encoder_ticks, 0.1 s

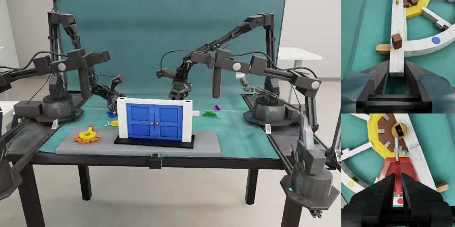R joints 4 9 23 -7 46 29, -11 -67 54, 7 20 -98, 94 -35 -1, 6. L joints 6 5 71 5 -42 -1, 23 142 13, 3 -83 -56, -100 -4 0, 19. Camera -1175 -92 477, 93 4 -36, 5 -100 0
2095,2145,2308,1971,2574,2377,6,2116,2103,2859,2108,1565,2034,19

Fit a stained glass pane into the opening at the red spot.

2096,2160,2317,1968,2561,2378,0,2116,2103,2859,2108,1565,2034,12
